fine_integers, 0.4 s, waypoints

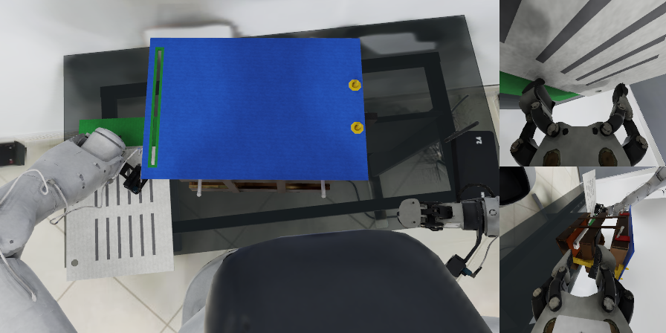R 213 -302 224, 12 91 -39, 18 37 91, 39. L 446 408 17, 12 32 -94, -80 59 10, 113. Camera 185 28 1056, 20 -2 -98, -11 -99 0
21316,-30220,22409,3417,25972,17298,3923,44602,40782,1662,-12769,25651,3459,11257

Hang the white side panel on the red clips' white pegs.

21320,-30224,22410,3416,25977,17291,3990,42925,40811,1341,-12850,25788,3552,11196
